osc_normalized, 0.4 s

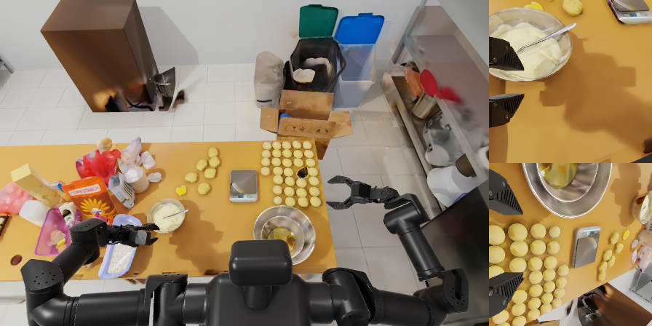R 451 -327 210, 37 64 -67, 92 -16 36, 80. L 331 430 91, 36 -34 -87, -88 17 -44, 34. Camera -104 22 1290, 55 1 -83, -2 -100 -2

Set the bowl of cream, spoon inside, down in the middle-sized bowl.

[0.000, 0.000, 0.000, 0.000, 0.000, 0.000, -0.47, 0.084, -0.081, -0.211, 0.009, 0.007, -0.001, 0.54]
